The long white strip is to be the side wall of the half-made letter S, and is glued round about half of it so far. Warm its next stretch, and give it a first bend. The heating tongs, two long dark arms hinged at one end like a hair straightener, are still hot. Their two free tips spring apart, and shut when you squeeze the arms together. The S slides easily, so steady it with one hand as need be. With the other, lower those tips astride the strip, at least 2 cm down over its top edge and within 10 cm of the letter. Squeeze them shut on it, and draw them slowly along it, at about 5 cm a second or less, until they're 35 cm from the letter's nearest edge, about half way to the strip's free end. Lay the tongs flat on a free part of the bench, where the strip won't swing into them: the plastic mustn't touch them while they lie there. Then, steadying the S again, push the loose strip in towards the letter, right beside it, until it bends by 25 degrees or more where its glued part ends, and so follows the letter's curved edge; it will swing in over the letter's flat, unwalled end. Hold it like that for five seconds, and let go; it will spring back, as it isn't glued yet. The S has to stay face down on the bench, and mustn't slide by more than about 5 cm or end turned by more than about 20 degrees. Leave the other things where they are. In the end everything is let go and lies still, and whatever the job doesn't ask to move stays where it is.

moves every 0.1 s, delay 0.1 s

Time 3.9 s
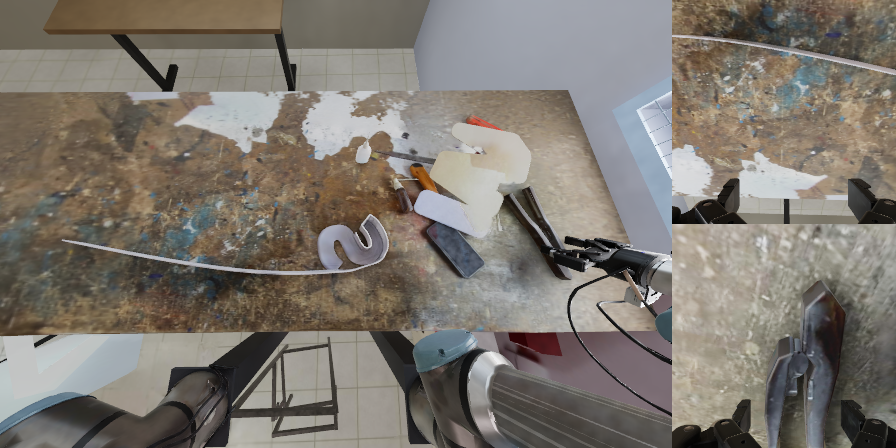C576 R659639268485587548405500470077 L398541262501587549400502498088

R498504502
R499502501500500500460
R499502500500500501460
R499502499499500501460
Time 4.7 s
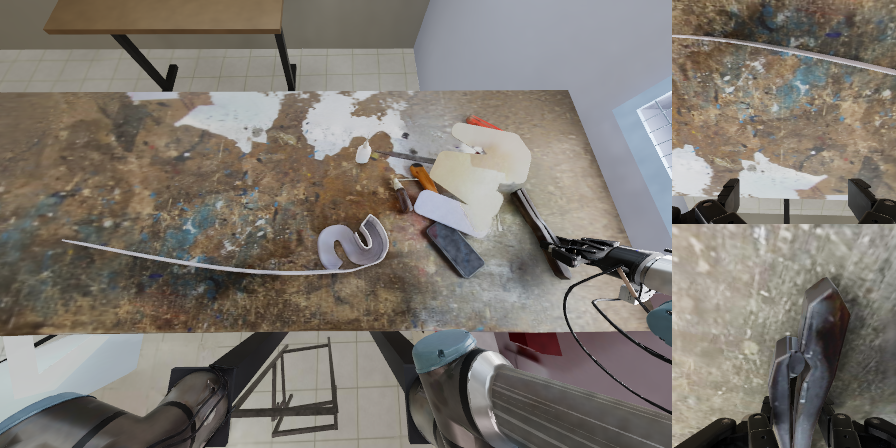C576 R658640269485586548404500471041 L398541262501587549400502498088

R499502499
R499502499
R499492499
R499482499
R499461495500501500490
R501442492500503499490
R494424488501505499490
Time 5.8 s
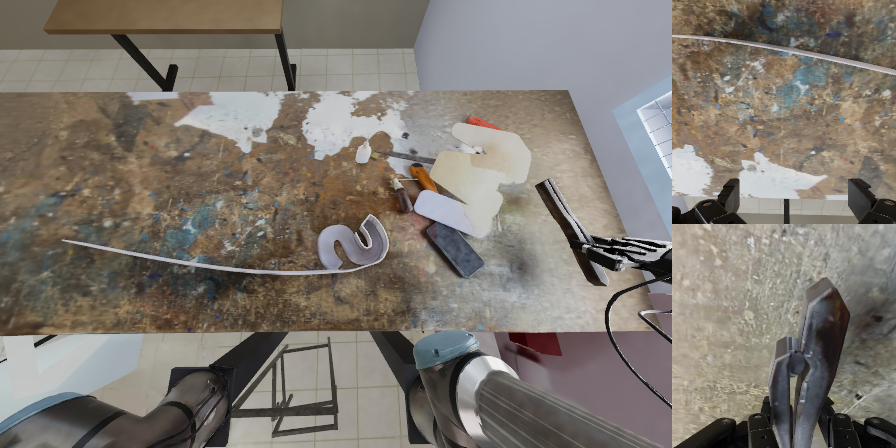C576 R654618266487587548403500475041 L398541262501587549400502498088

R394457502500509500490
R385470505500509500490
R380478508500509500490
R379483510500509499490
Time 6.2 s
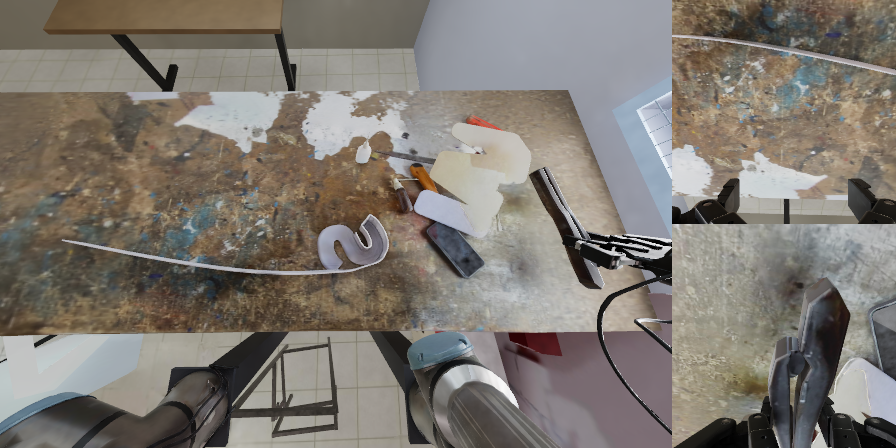C576 R631605266491587549402499482041 L398541262501587549400502498088

R378486511500509499490
R377489512501509499490
R377491513501509500490
R377493514501509500490
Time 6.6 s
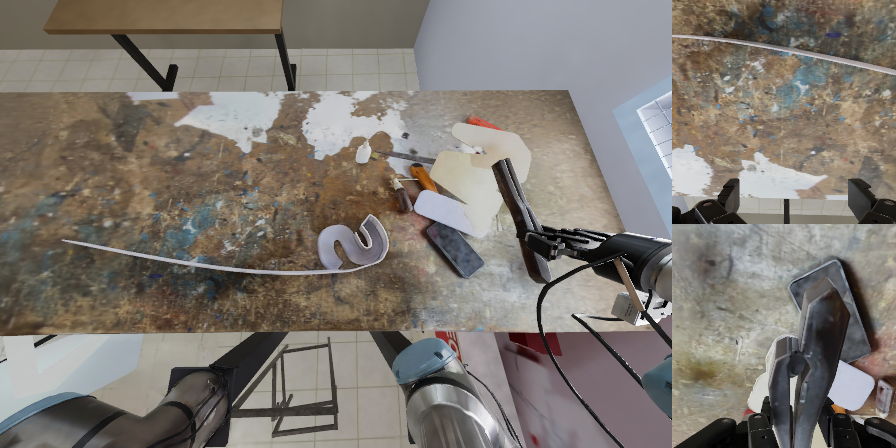C576 R602602269495587549401500490041 L398541262501587549400502498088

R377494515501509500490
R377496517501509500490
R377497518501509500490
R377498519501509500490
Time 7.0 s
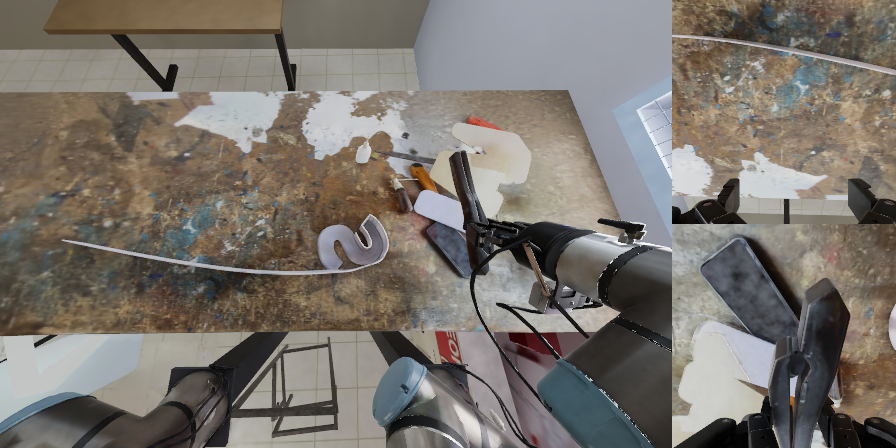C576 R572601274499587549400500497041 L398541262501587549400502498088

R376499519501509500490
R376498520501509500490
R376498521501509500490
R376499521501509500490
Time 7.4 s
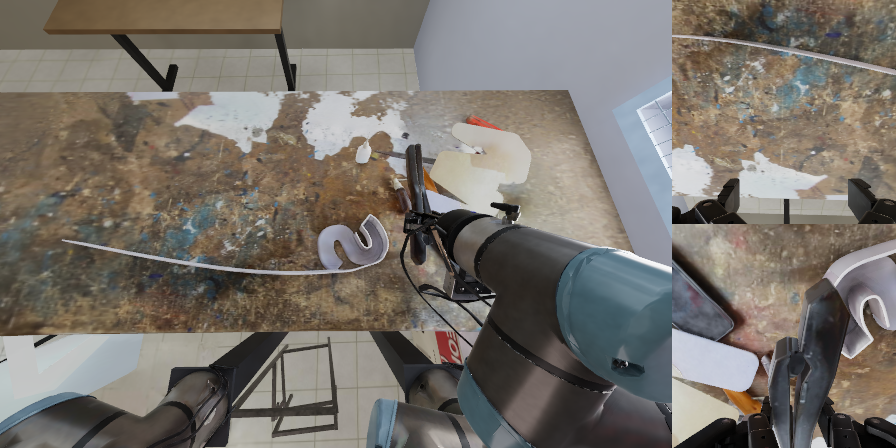C576 R543601278502587549400500504041 L398541262501587549400502498088

R376501522501509500490
R376507524501509500490
R377513525501509500490
R380523528501509500490
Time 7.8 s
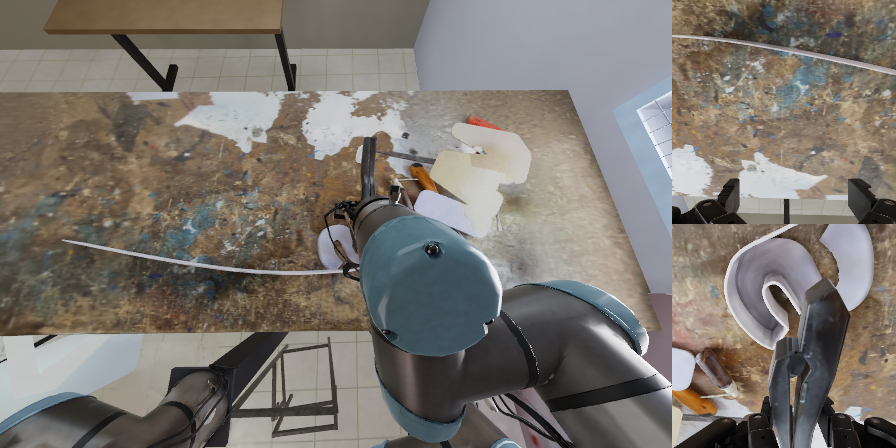C576 R514601284506587549401500512041 L398541262501587549400502498088

R383532530501509500490
R388544533501509500490
R393554536501509500490
R405562534500509500490
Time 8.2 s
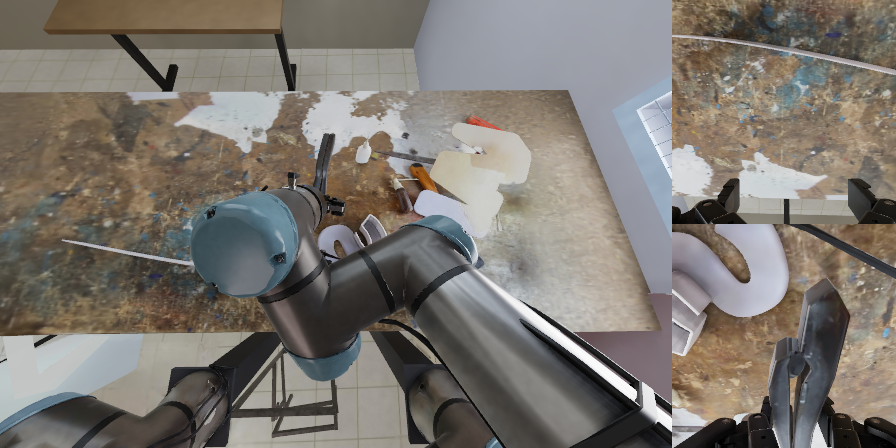C576 R486608292509587549402500519041 L398541262501587549400502498088

R416567532500509500490
R438564524500507500490
R456560518500506499490
R474544511501504500490
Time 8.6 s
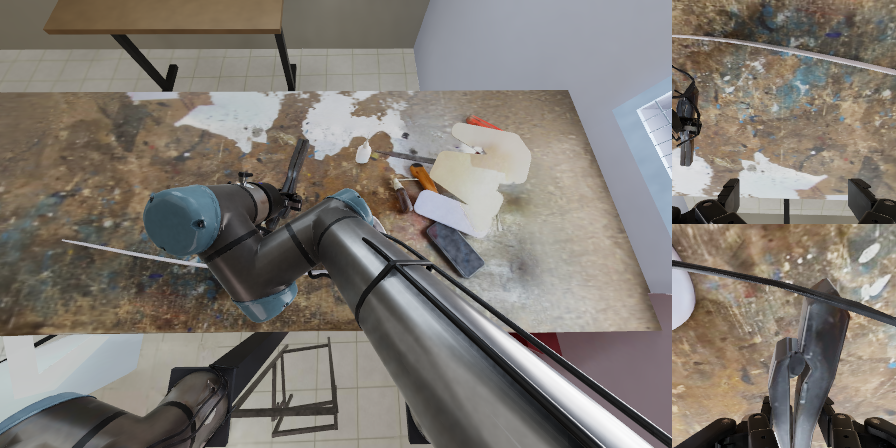C576 R466623300513587548404500526041 L398541262501587549400502498088

R486528507
R493516504
R497507502
R498503501
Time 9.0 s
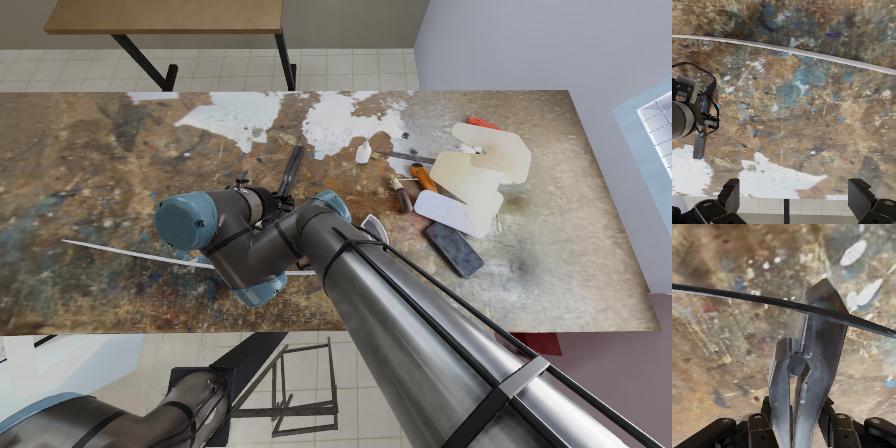C576 R461632302514587548404500529041 L398541262501587549400502498088

hold
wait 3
R500510501
R500522501
R500526500
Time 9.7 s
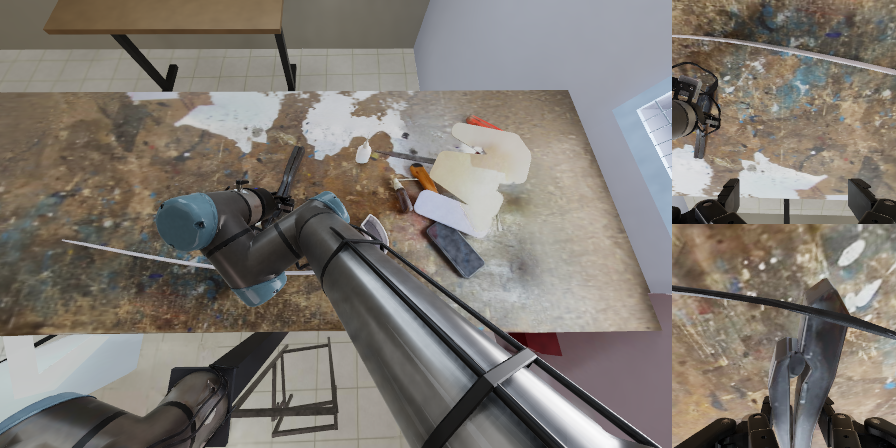C576 R461633302514586548404500529041 L398541262501587549400502498088

R501528500
R501522499
R501516499
R501510499499500499534
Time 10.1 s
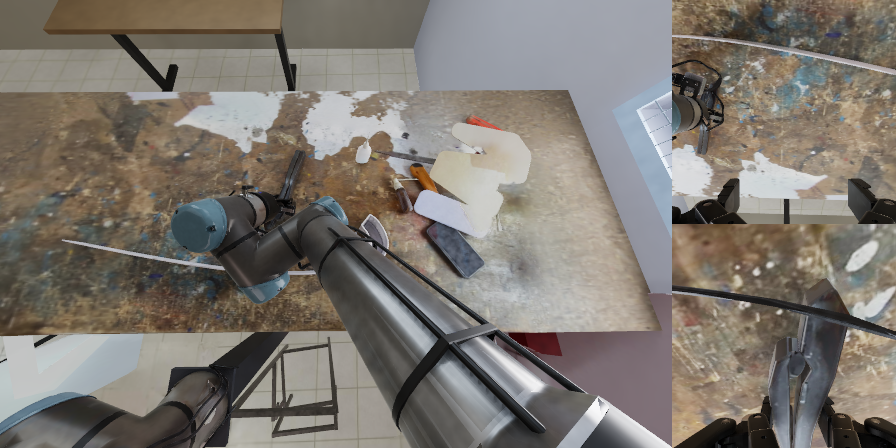C576 R461639302514586548404499529041 L398541262501587549400502498088

R501506499499500499534
R501504499499500499534
R501502499499500500534
R501501500500500500527
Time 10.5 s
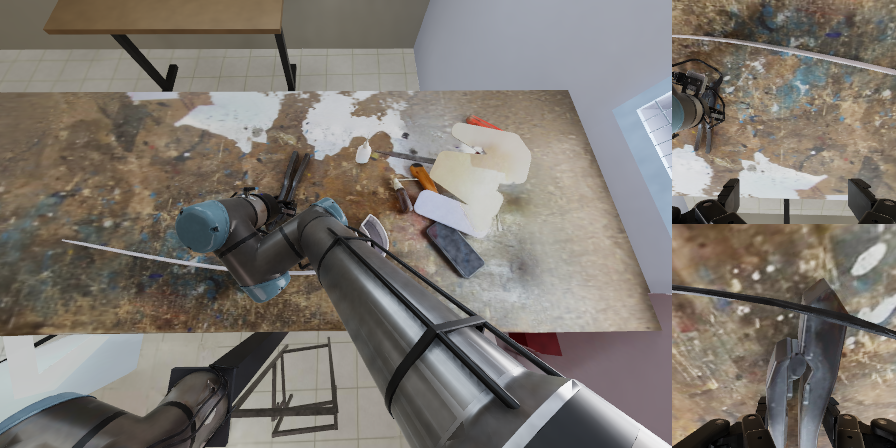C576 R461640302515586548404500529055 L398541262501587549400502498088

R501501499500500500512
hold
hold
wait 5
R500488500
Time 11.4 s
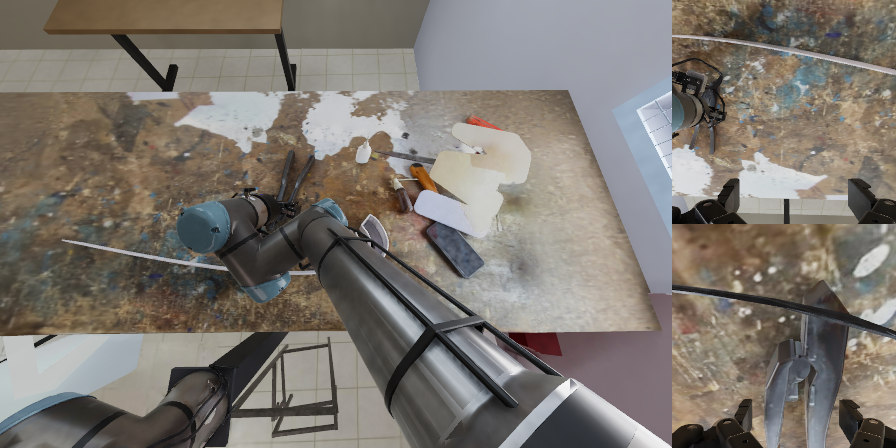C576 R461641302515586548404500529074 L398541262501587549400502498088

R500475501
R499457501497496500500 L508511504500501500488
R499442501494492500500 L517522507500502500488
R506430499491488500460 L531540513500504500488
R514422496489485499460 L542554518500506500490
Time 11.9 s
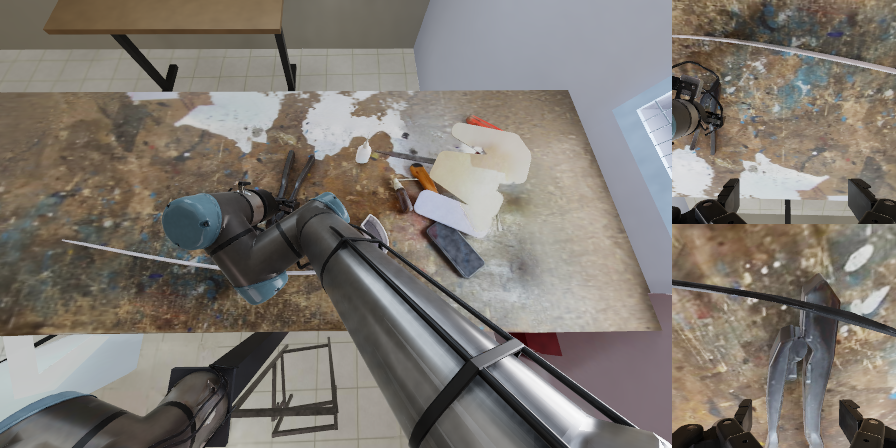C576 R461633301514588546404501526074 L400543263501587549400502499084

R537431488487482499460 L553567522500508501500
R558442480486480499490 L560577526500509501500
R577460474485479499467 L565584528500509501500
R589475469484479499481 L568588528500509501500
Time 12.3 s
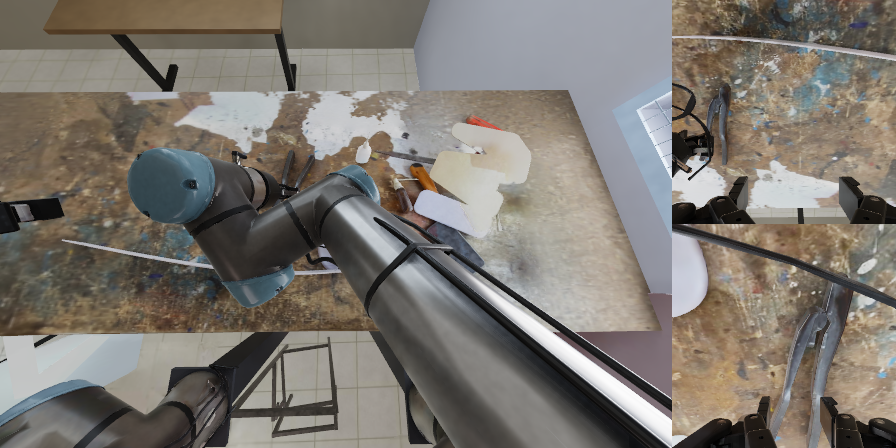C576 R468617299508592538401504512040 L412557268504587549400502505076

R596486466484478499492 L570590528500510501500
R599492465484478499492 L570591528500510501500
R600496464484478499500 L570592528500510501500
R601497464484478499500 L570592528501510501500
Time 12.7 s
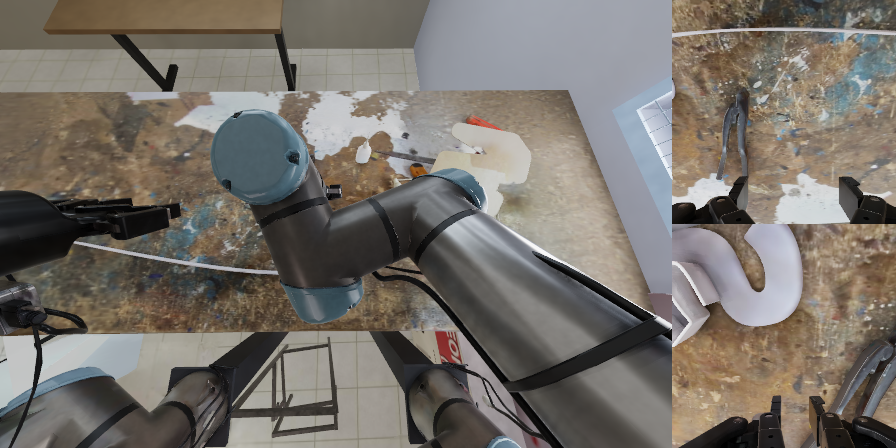C576 R491612292504596527400506494027 L428579275507587549401501513076

R601498464484478500500 L568593530501510500500
R601499464483478500500 L567593531501510500500
R593507466484479500500 L558590532500509500500
R585515469485481500500 L551586533500509501500
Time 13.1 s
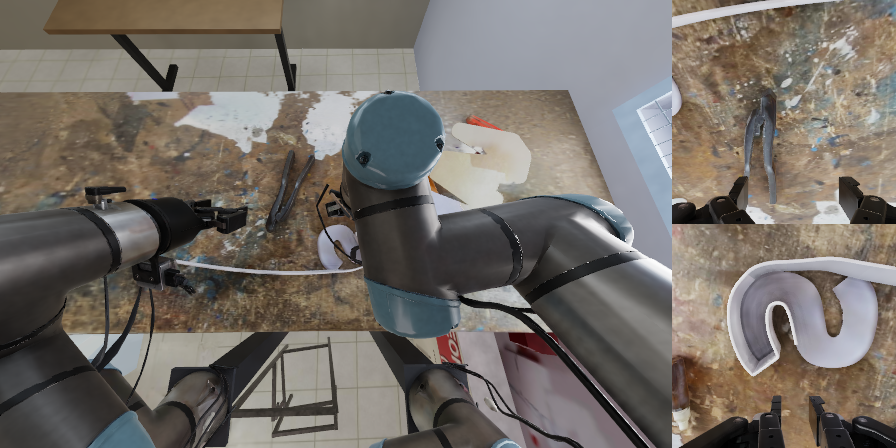C576 R512612284501599515403505477027 L443598281511587549402501520076

R561523477488484500500 L539573529500507501500
R540529484490487500500 L529561525500506501500
R522523491494491500500 L518542517500504500500
R511517495496494500500 L511526511
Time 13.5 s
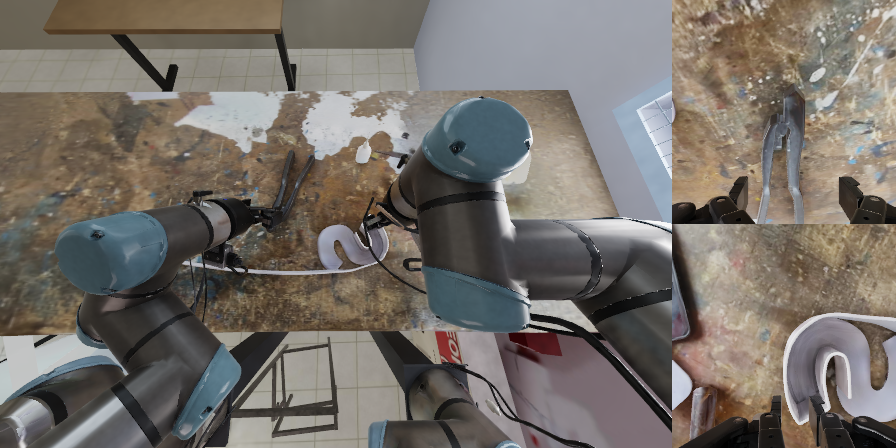C576 R531617277500600503408501461027 L455619290513587548404500527076

R506510498498497500500 L506514507
R503505500 L503506504
R502502500 L501503502
L501501501
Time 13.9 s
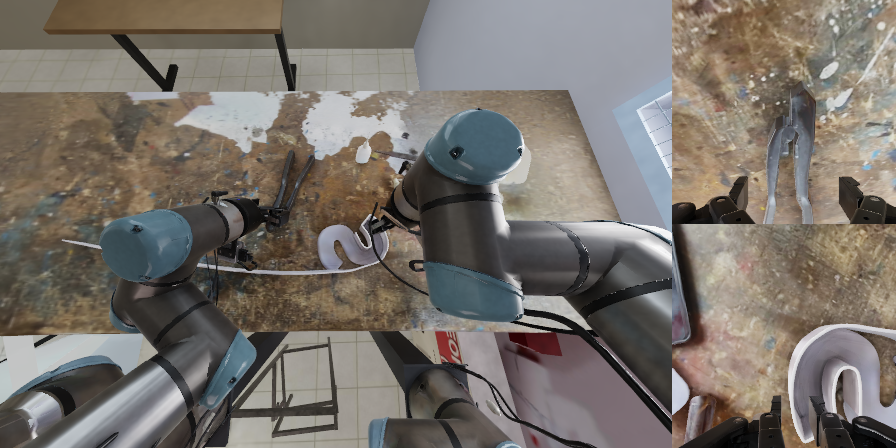C576 R533620276500600500409500458027 L457624292514587548404500529076

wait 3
R500511501 L502509507
R500522501 L505518513
R500535501 L507528520
R500544501 L508536524
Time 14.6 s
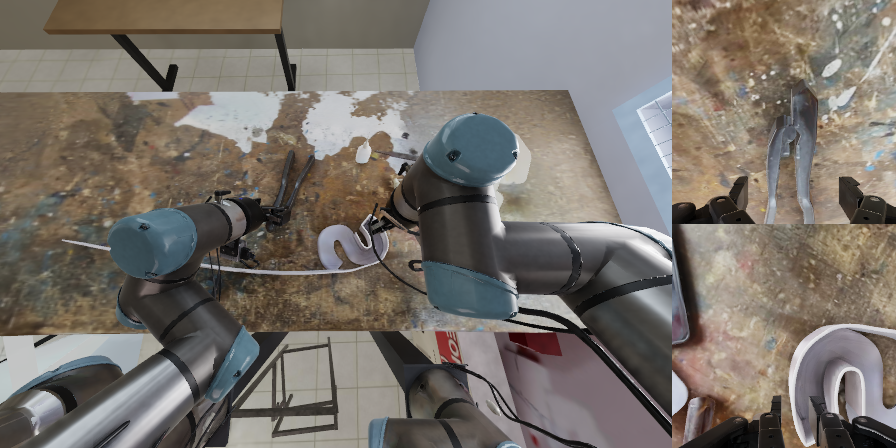C576 R533622276500600500409500458027 L458625293515587548404500529076

R500542500 L508540525
R500537500 L507541525500501500500
R500526500 L506537521
R500516500 L505531518
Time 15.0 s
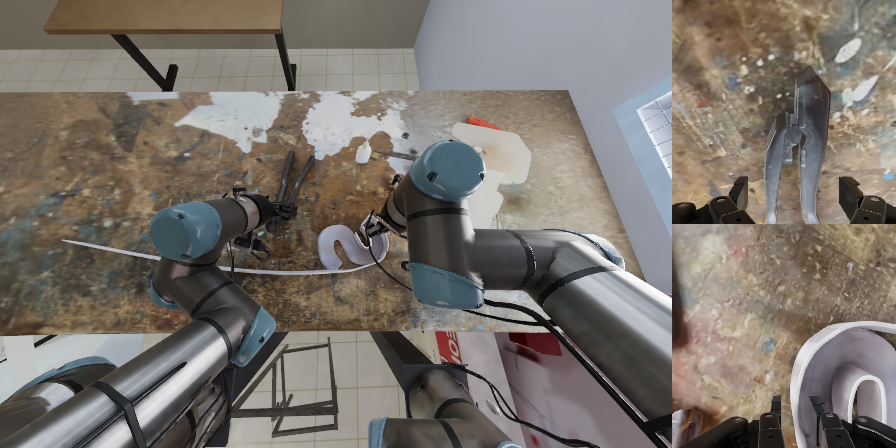C576 R533632276500600500409500458027 L460634299515587548404500529076

R500509500500500500474 L503522512500501500473
R500505500500500500474 L502514508500500500473
R500502500500500500474 L501508504500500500473
L500504502
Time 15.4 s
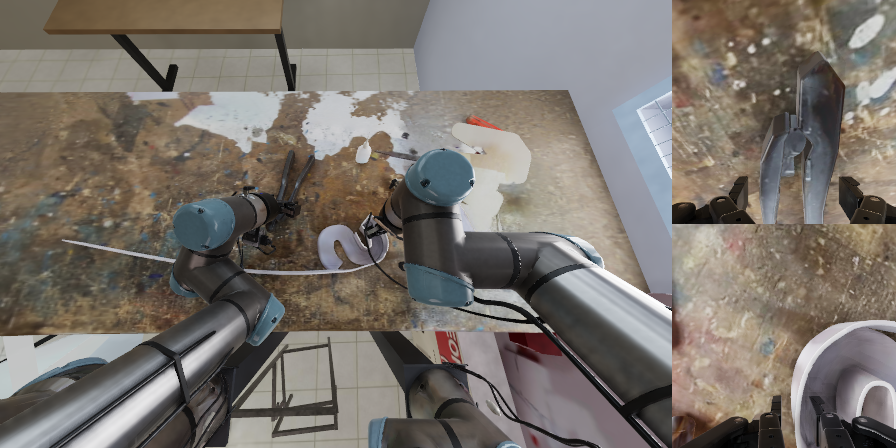C576 R533635276500600500409500458019 L461640302515587548405500530070

R500499500500500500489 L500502501500500500484
hold
hold
hold
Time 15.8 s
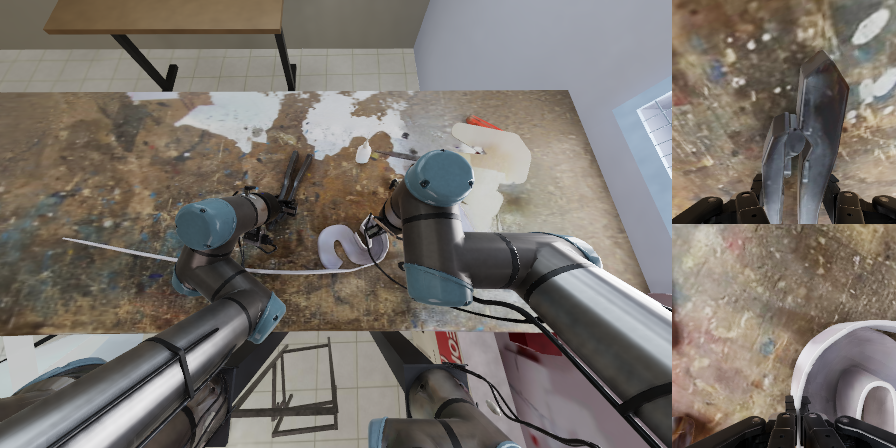C576 R533635276500600500409500458005 L461641302515586548404500530050

hold
hold
hold
hold
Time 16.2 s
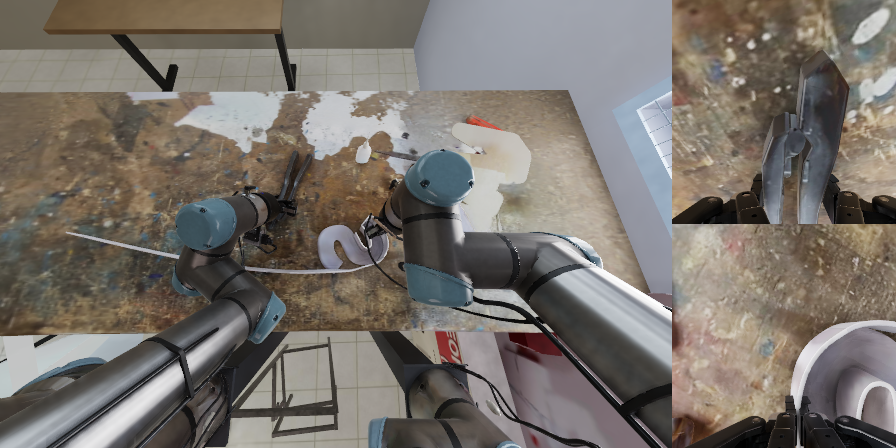C576 R533635276500600500409500458005 L461641302515586548404500530050

hold
L499489500
L499477500
L497455500499503502500
L495436502499506503500
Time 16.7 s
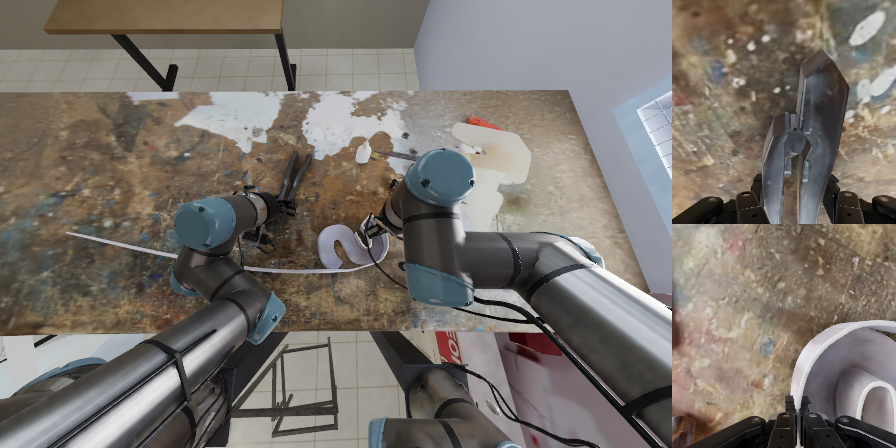C576 R533635276500600500409500458005 L461639302515587547405500530050

L490418500497512507500
L486406498496517510500
L481404481494523514500
L478406464493528516500
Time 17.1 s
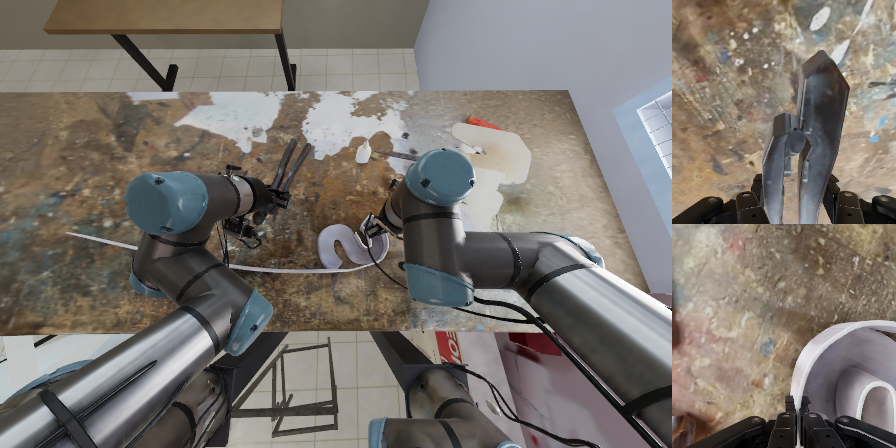C576 R533635276500600500409500458005 L460622303514588544407496538050

L476424443492533519500
L475441428491537521500
L477456420490540522500
L479467417489541523500
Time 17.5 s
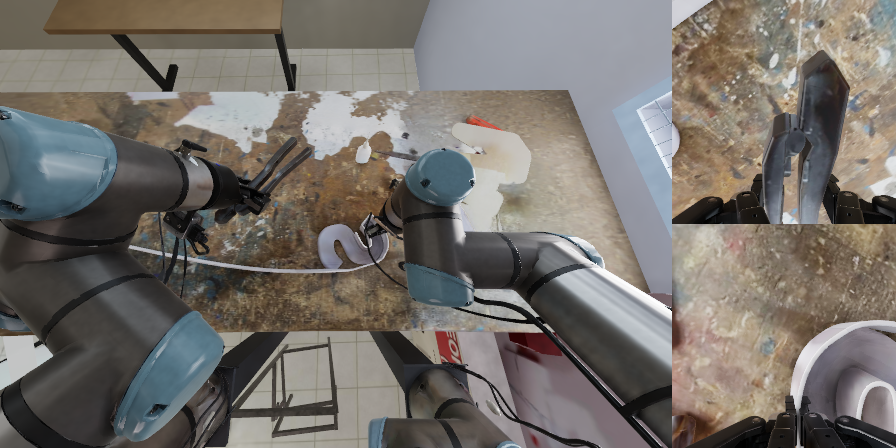C576 R533635276500600500409500458005 L455604294511592537419487557050

L482473416489542524500
L485476416489542525500
L489478412489543525500
L493478408489543525500
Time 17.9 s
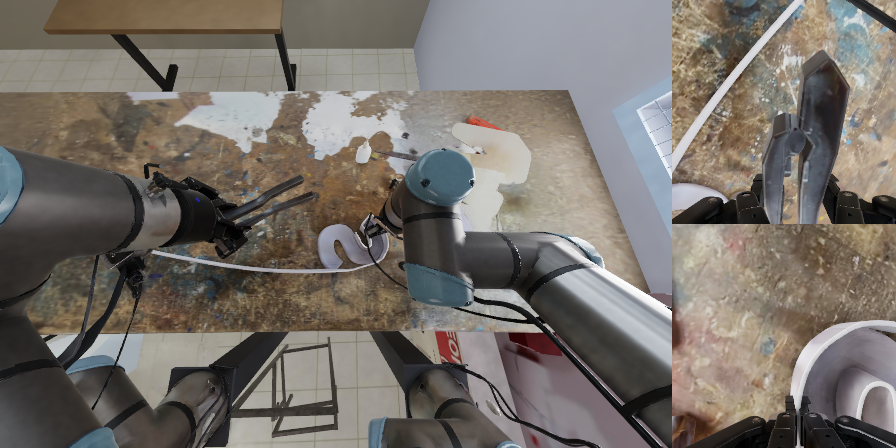C576 R533635276500600500409500458005 L450595271502597524451480585050

L496486408490538522500
L498493410491534519500
L499508432494525514500
L498520454496517510500
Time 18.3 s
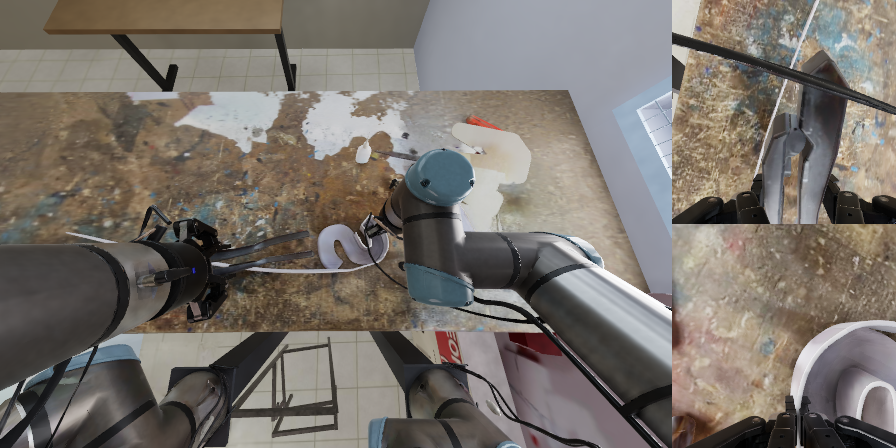C576 R533635276500600500409500458005 L450591249491598517484482597050

L498519474498510506500
L499515487499505503500
L499509494499503502500
L499505497
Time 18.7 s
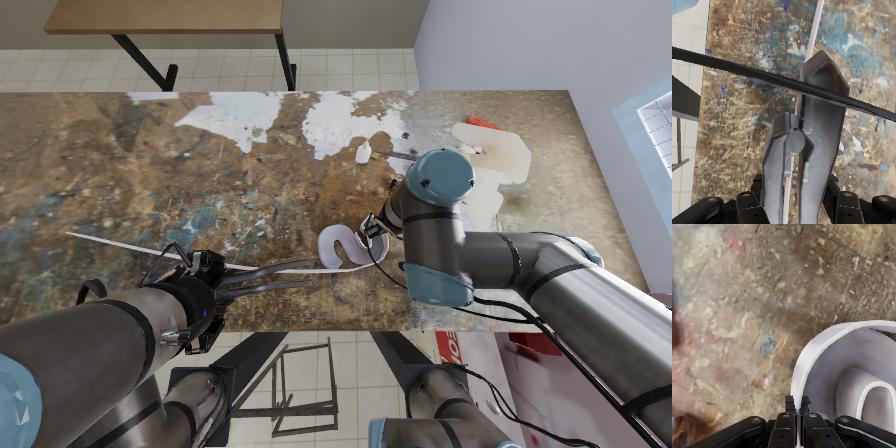C576 R533635276500600500409500458005 L449595241486598516496484599050

L500503499
hold
hold
hold
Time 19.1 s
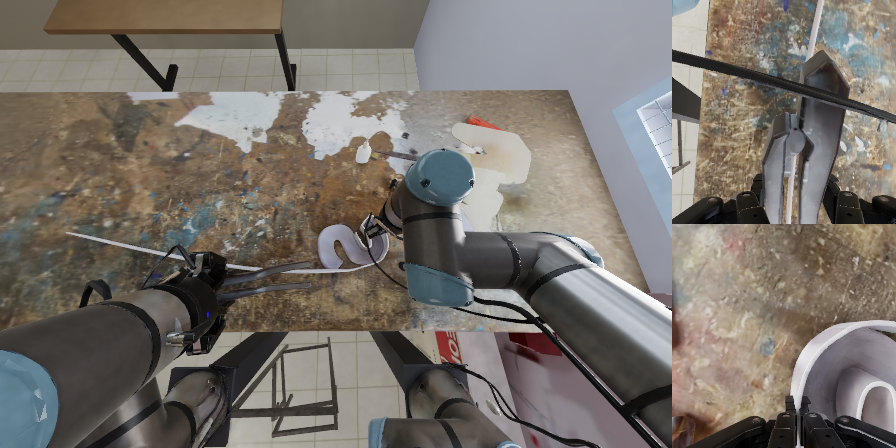C576 R533635276500600500409500458005 L449596241486598515497484599050

hold
L499513503
L498524507
L498536509
L498544510500501500500
L498542508
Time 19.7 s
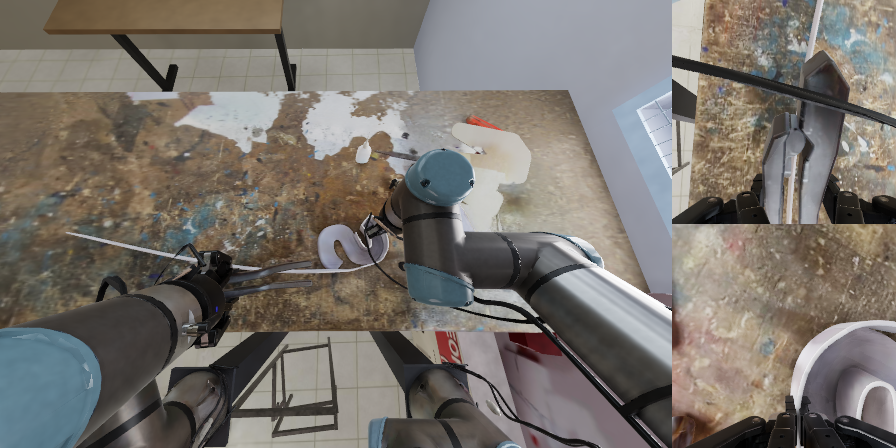C576 R533635276500600500409500458005 L449601242486598515498484599050

L498538507
L498527505501501500460
L499517503501500500460
L499509502501500500460
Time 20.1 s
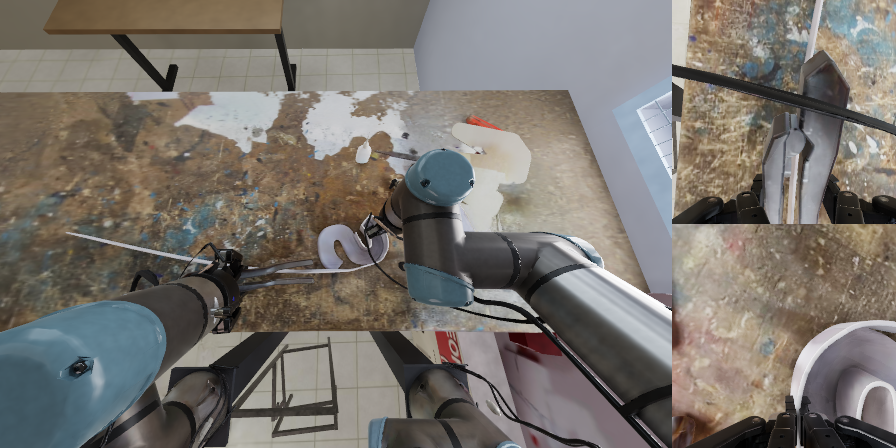C576 R533635276500600500409500458005 L449610243486598515499484599050

L499504501
L499501501500500500460
L499500500500500500460
L499500500500500500460
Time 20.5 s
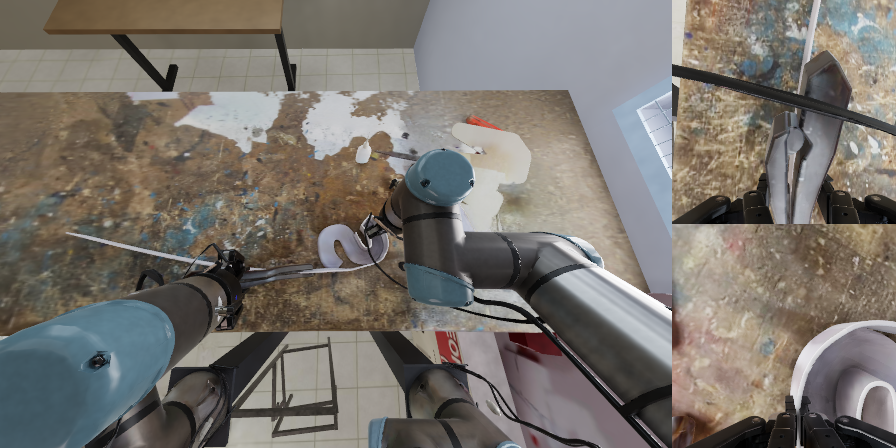C576 R533635276500600500409500458005 L449612244486598516499484599042

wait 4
L495500501
L491500501
L487500501500500501490
L484500501
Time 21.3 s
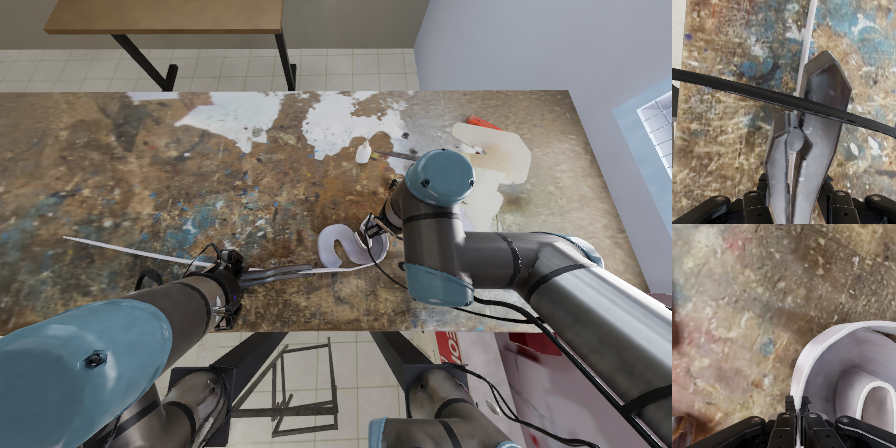C576 R533635276500600500409500458005 L448612244486598516499484599042

L482500502499501502490
L481500502
L481500502499501503490
L481500502
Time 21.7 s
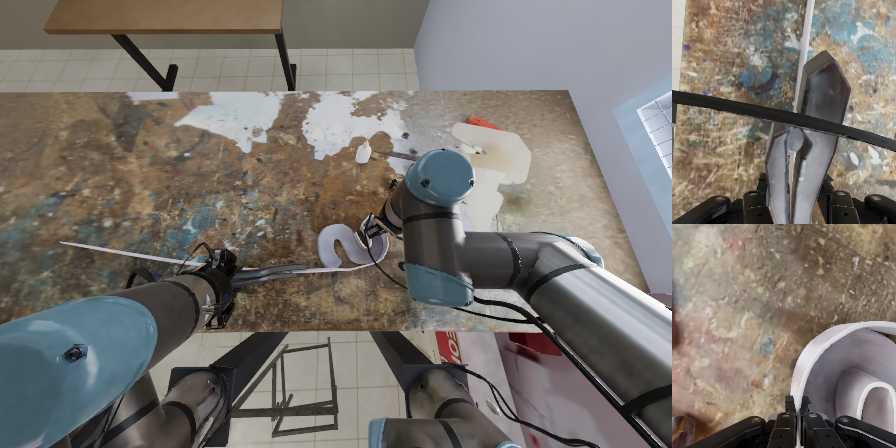C576 R533635276500600500409500458005 L444612244485598516499484599042

L481500502
L481500502500501502490
L481500502
L481499502500501502490
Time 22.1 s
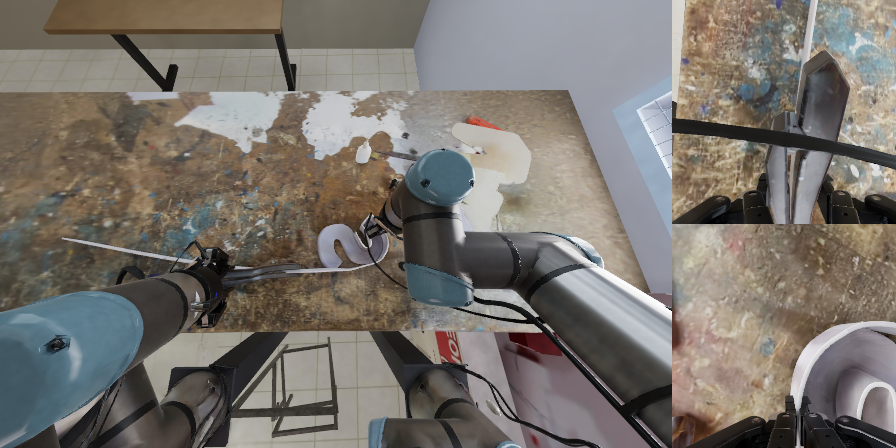C576 R533635276500600500409500458005 L440612244484597515500485599042

L481499502
L481499502500501503490
L481500502
L481500502
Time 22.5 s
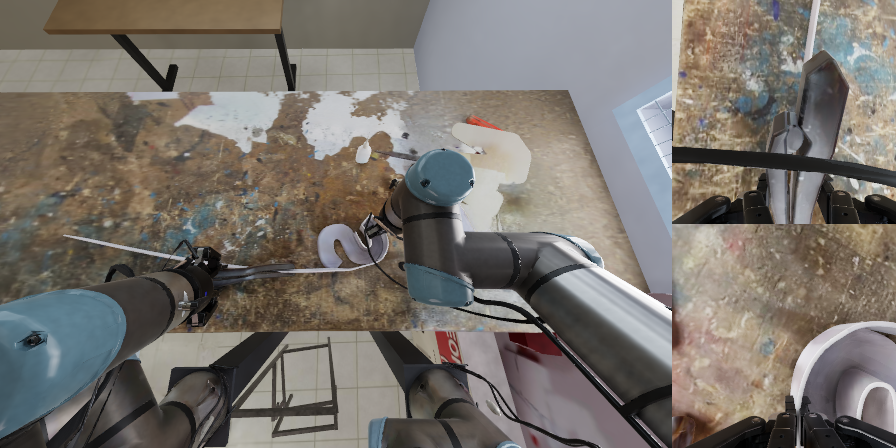C576 R533635276500600500409500458005 L435612245482597515501485599042

L481500503500501502490
L481500503499501502490
L481500503499501502490
L481500503499502503490
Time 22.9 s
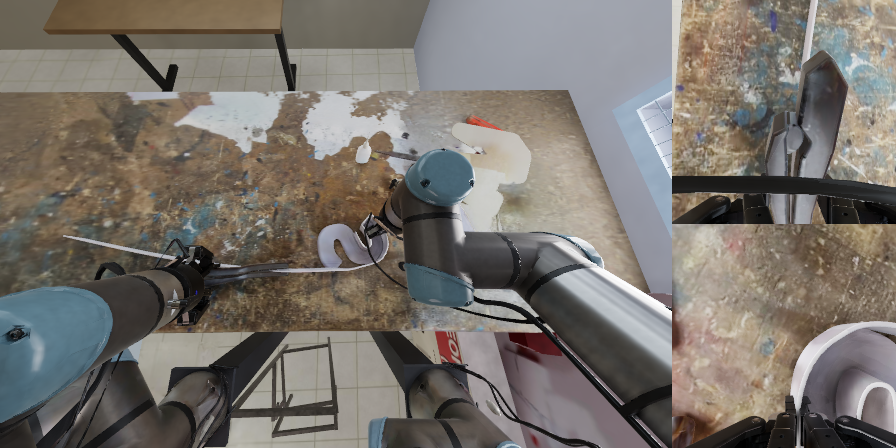C576 R533635276500600500409500458005 L431612246481597515502485599042

L481500503500502503490
L481500503500502503490
L480500503
L480500503
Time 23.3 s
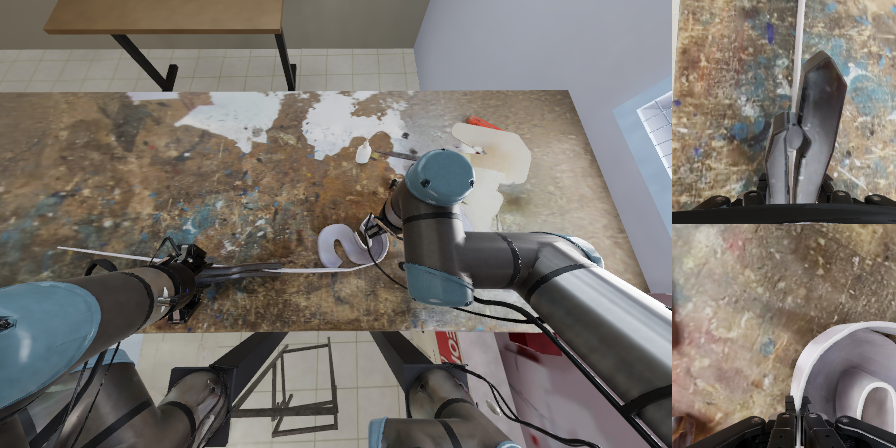C576 R533635276500600500409500458005 L427612246479597515504485599042

L481499503500501502490
L481499503
L481499503500501502490
L481500503
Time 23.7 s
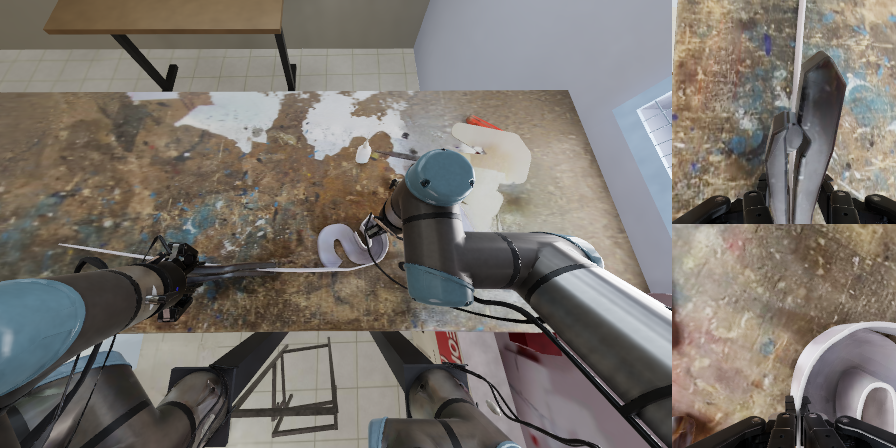C576 R533635276500600500409500458005 L422612247478596515505486599042

L481500503500501502490
L481500504500501502490
L481500504500502502490
L481499504
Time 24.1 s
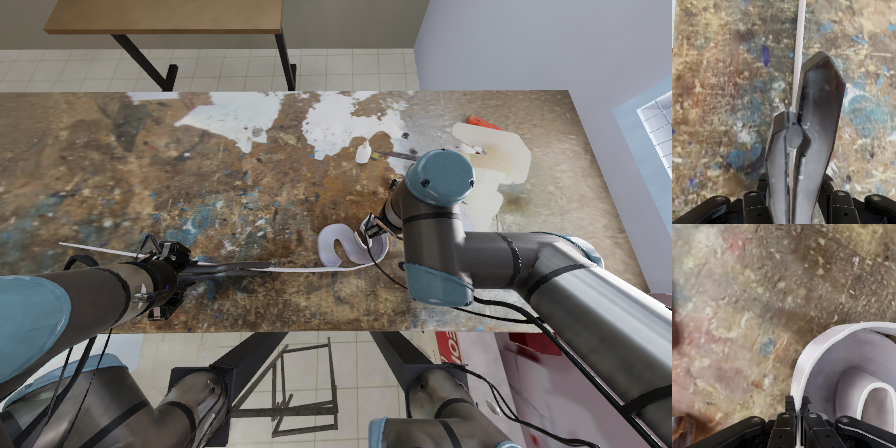C576 R533635276500600500409500458005 L418612248477596515506486599042

L481499504500502502490
L482499504500501502490
L482499504500501503490
L482500504
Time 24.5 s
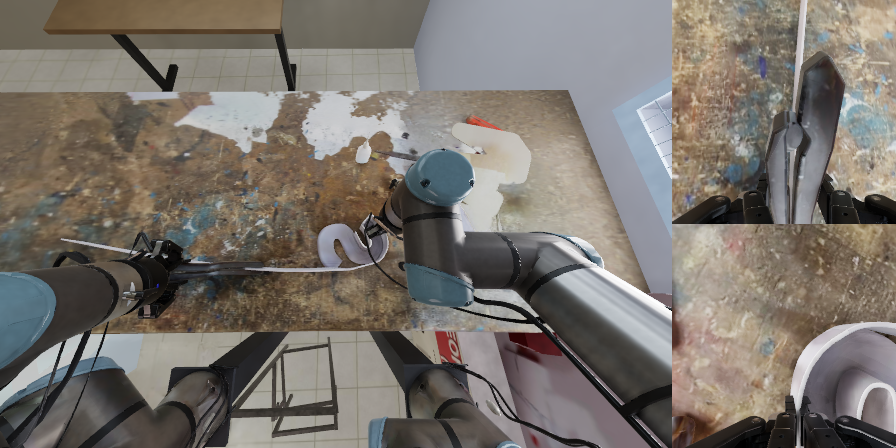C576 R533635276500600500409500458005 L413612248476596515508486599042

L481500504
L481500504499501502490
L481500504
L481500504499501502490
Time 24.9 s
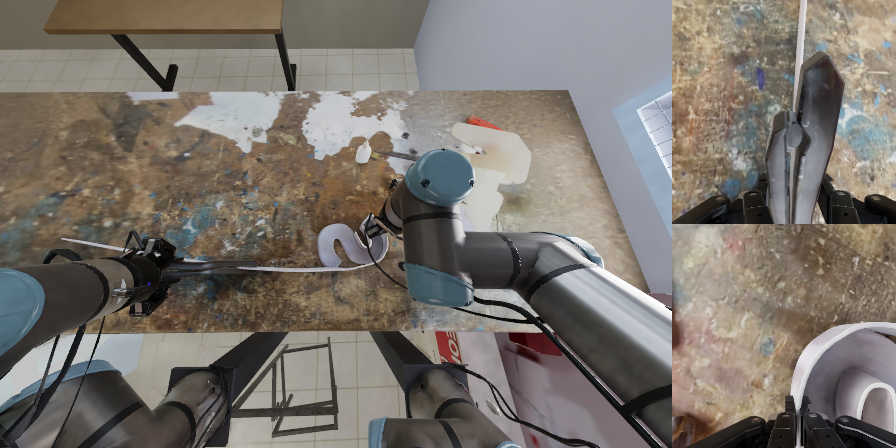C576 R533635276500600500409500458005 L409612249474595515508486599042

L486500503
L490499503
L495499502
L497499502
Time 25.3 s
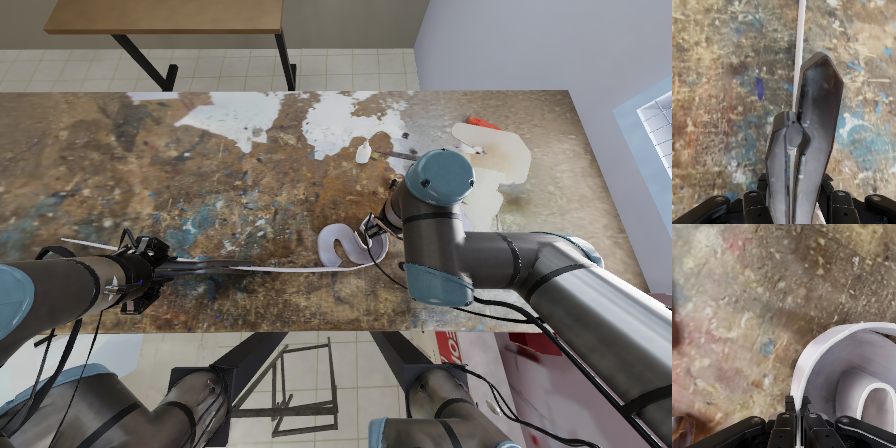C576 R533635276500600500409500458005 L405612250473595515509487599042

L499499501
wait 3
L495499502
L491499503500501501490
L487499504
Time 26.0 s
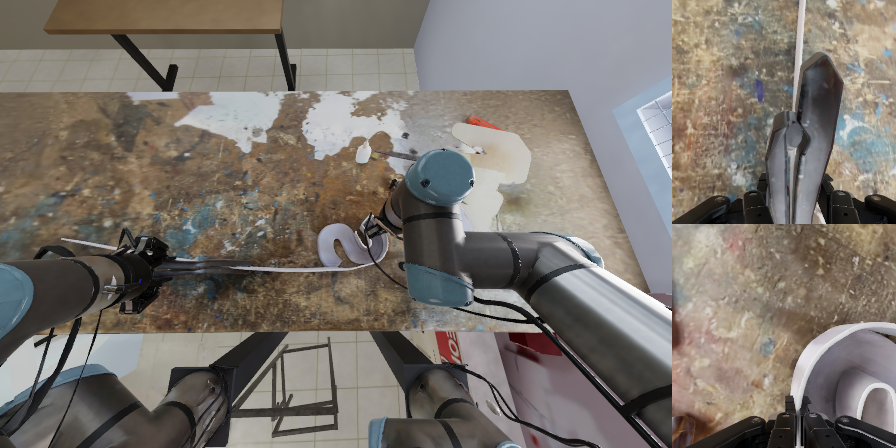C576 R533635276500600500409500458005 L405612250473595515509487599042

L485499504
L483499504
L483499504
L482500504500501500490
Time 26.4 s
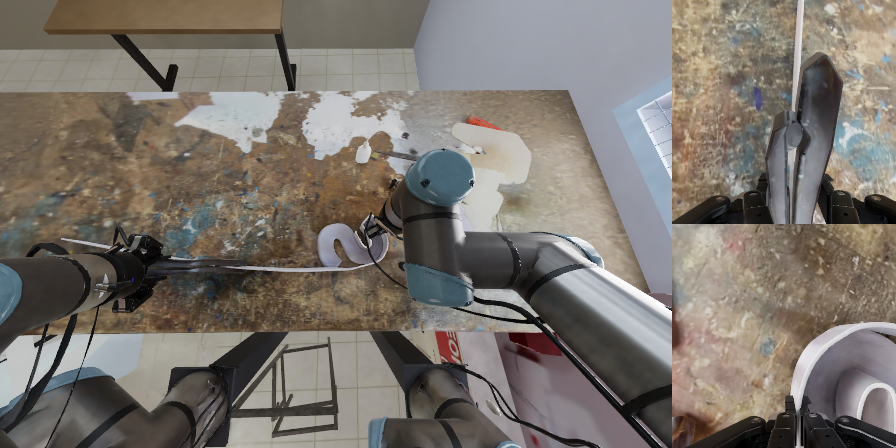C576 R533635276500600500409500458005 L401612251472595515510488599042

L482500504
L482500504
L482500504500501500490
L482500504
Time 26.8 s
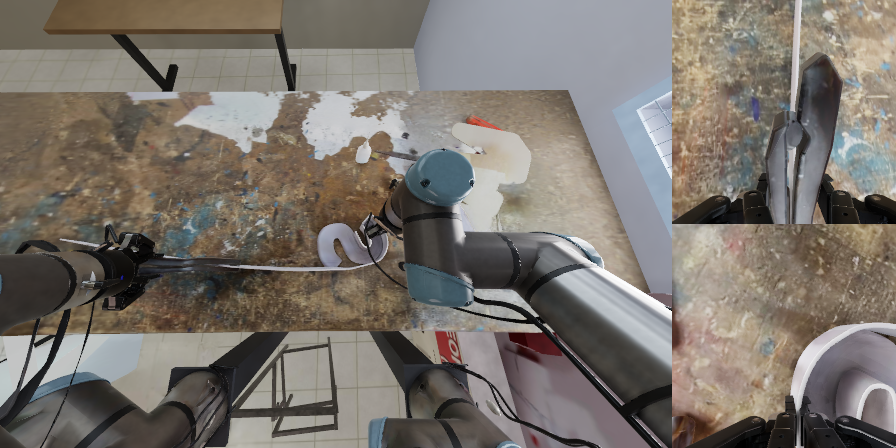C576 R533635276500600500409500458005 L398612252472595515511488599042

L482500504500501501490
L482500504
L482500504500501501490
L482500504
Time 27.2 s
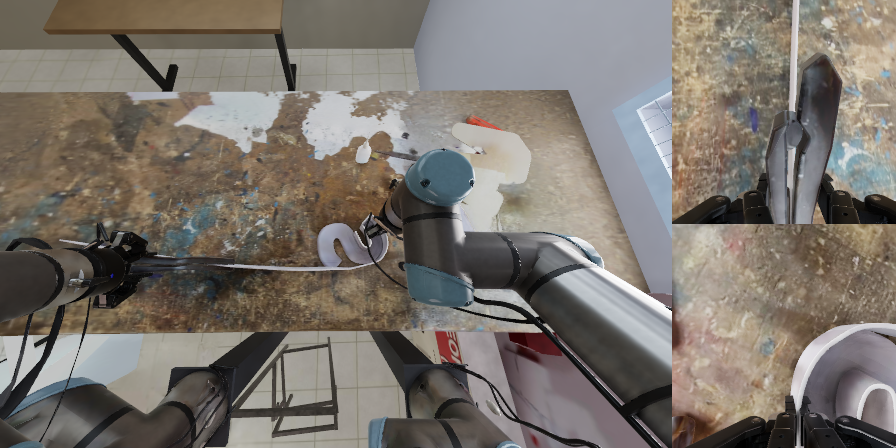C576 R533635276500600500409500458005 L393612253472595515512488599042

L482500504
L482500504499501500490
L482499504
L482499504
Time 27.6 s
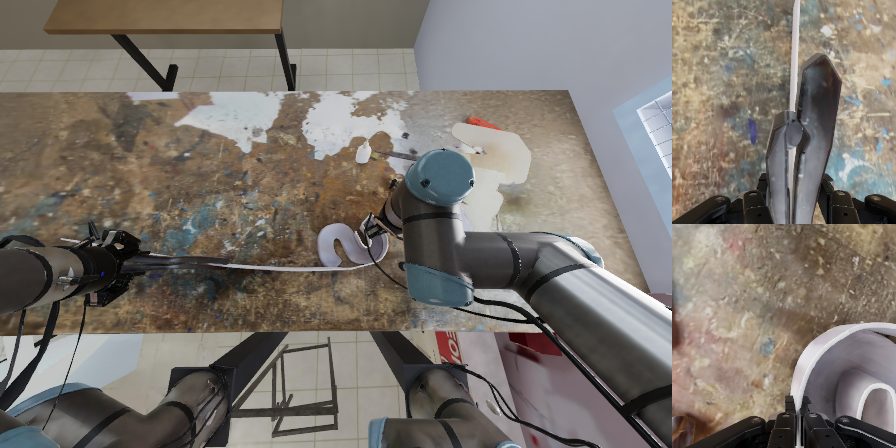C576 R533635276500600500409500458005 L388612253472595515512488599042

L483499505
L483500505
L483500505500501500490
L482500505
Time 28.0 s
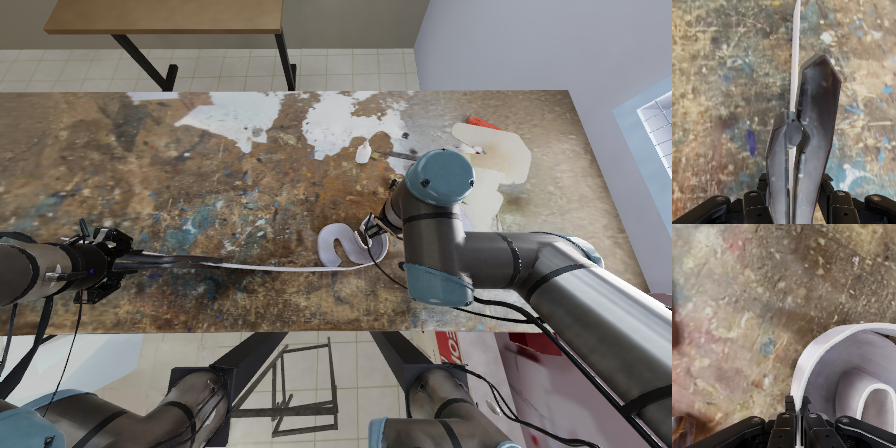C576 R533635276500600500409500458005 L384612254472595514513489599042

L482500504
L482499504
L482499504
L482499505500501501490
